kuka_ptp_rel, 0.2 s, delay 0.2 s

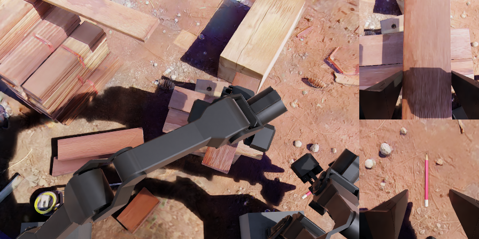R joints -41 73 10 -4 7 15, 133 -423 78, 20 -34 -92, -85 -53 1, 56. L joints -63 132 121 -61 -15 -38, 272 -167 219, 36 -15 -92, -40 -92 -1, 60. Camera 13 -28 975, 34 -2 -94, -4 -100 1

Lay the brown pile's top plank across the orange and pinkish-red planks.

R: GRIP(57.6)
L: PTP_REL {A1 -0.03, A2 0.38, A3 -2.45, A4 2.96, A5 0.01, A6 -0.08}
L: GRIP(42.8)
